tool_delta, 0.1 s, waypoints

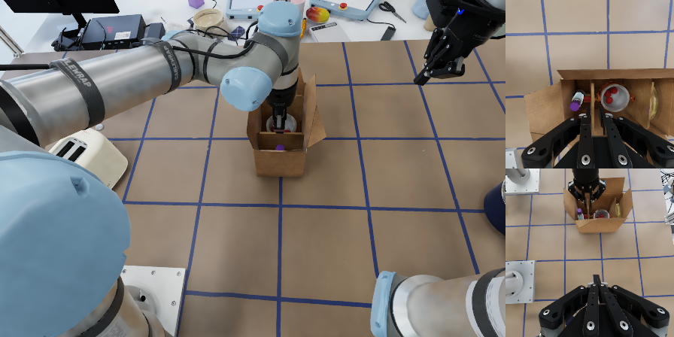R 326 464 467, -26 97 2, 8 0 100, 0. L 23 610 474, 0 100 3, 8 -3 100, 20. Camera 775, -7 87 49, 100 8 0

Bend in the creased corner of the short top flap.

R500500500500499501499 L500501465500500500501
